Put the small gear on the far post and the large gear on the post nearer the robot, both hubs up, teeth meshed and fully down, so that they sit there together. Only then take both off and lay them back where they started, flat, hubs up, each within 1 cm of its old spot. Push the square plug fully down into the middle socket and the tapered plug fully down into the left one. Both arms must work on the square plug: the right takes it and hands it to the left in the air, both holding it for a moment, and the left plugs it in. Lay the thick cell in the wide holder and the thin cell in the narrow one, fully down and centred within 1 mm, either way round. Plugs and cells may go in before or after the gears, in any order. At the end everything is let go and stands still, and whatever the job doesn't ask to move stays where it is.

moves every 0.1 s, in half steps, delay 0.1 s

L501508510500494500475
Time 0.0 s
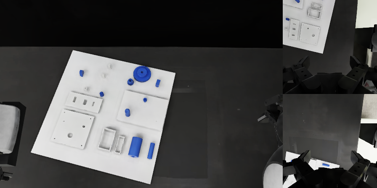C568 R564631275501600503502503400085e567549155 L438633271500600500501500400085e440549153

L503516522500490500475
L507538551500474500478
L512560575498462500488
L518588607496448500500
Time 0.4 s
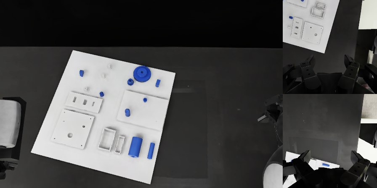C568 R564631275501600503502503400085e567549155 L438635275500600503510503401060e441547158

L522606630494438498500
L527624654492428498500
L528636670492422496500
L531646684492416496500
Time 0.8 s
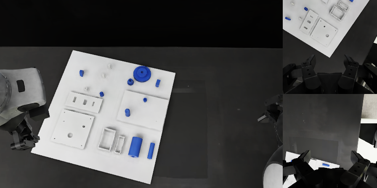C568 R564631275501600503502503400085e567549155 L440649294498600504542504409060e442542181

L531652694492412494500
L530652696492412496500
L524652696492414498500
L521644686494418500500
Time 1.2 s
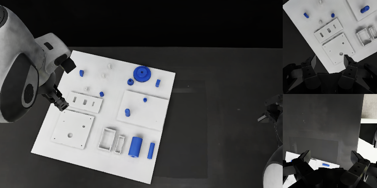C568 R564631275501600503502503400085e567549155 L445668319501600502577501436060e441546214

L522638678496422502500
L521622657496432502500
L518608641498442504500
L511582611498456504500
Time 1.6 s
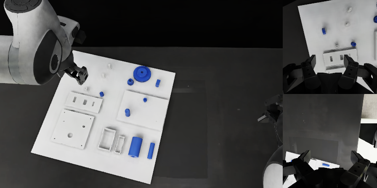C568 R564631275501600503502503400085e567549155 L449685340502600500595498468060e440558239

L505562584498468504500
L501540554498480504500
L498522530498488504500
L497512514496494504500
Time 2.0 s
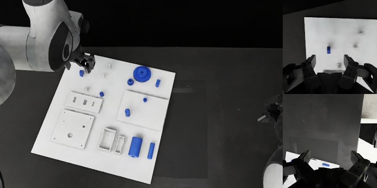C568 R564631275501600503502503400085e567549155 L450692350502600502598499481060e441566249

L498508506496496504500
L498508504496498504500
L498510502496498504500
L498512502
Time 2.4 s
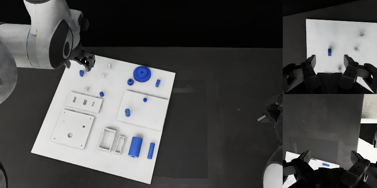C568 R564631275501600503502503400085e567549155 L449692351501600501598499482060e441567250

L498510502
L498506502
hold
hold
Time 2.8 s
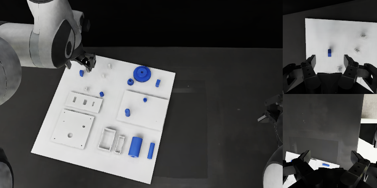C568 R564631275501600503502503400085e567549155 L450693351500600500598500482060e442568250

hold
hold
hold
hold
L500498496500500500466
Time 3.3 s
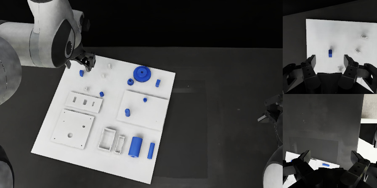C568 R564631275501600503502503400085e567549155 L449693351500600500598500482060e442569251

L500498496500500500466
L502500494500498500469
L502502494500498500479
L502508494500498500489
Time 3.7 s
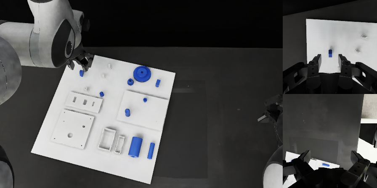C568 R564631275501600503502503400085e567549155 L449693351500600500598500483027e442569251

L502516494
L500524494
L500534494
L500538496
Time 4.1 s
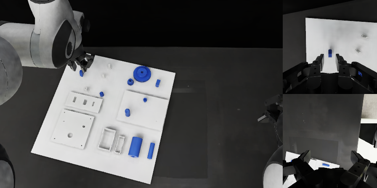C568 R564631275501600503502503400085e567549155 L449695350500600499599500483026e442569251

L500538500
L502532504
L502526506
L502518506
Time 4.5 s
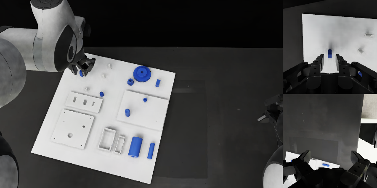C568 R564631275501600503502503400085e567549155 L449699349500600498599500483026e442571253

L502512508
L502508508
L500506508
L500506508
L500506508
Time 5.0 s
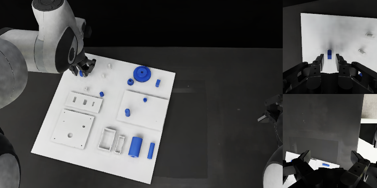C568 R564631275501600503502503400085e567549155 L449700350500600498599500483026e442571253

L502506504
L502506502
hold
hold
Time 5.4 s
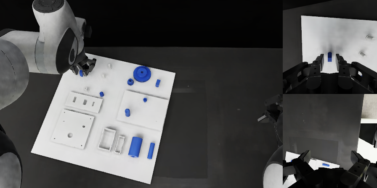C568 R564631275501600503502503400085e567549155 L450701351500600500599500483026e442572253

hold
hold
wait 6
L500496498500500500474
L500496498500500500474
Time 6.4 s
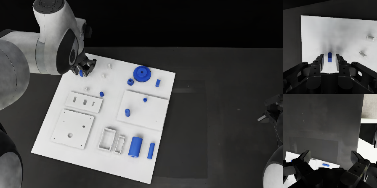C568 R564631275501600503502503400085e567549155 L449701351500600500599500483023e442572253

L500496498500500500476
L500494498500500500487
L498490494500502500492
L498488492500502500492
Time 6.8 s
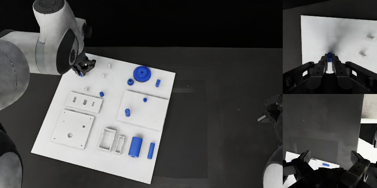C568 R564631275501600503502503400085e567549155 L449701351500600500599500483008e442571253

L496472472500502500492
L493460453500504500492
L488454429500506500492
L483452411500510500492
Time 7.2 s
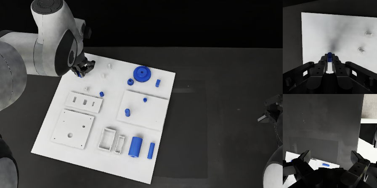C568 R564631275501600503502503400085e567549155 L449698347500600500599500483008e442568250

L480466399500512500492
L478482393500512500492
L480502405500510498492
L483516417500510498492
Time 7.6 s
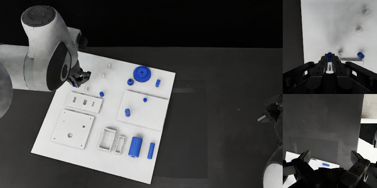C568 R564631275501600503502503400085e567549155 L447695333499600500598501480008e442560243

L487518445500508498492
L492518467500508498492
L495508488500506498492
L496502498
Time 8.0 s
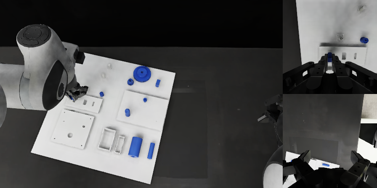C568 R564631275501600503502503400085e567549155 L446698326499600499598500478008e441558240

L496498502
L496496504
L496496502
L496496502
L498496502
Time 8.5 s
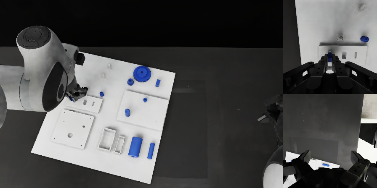C568 R564631275501600503502503400085e567549155 L446698326499600500597500477008e441558240

hold
hold
L506500500
L504500500
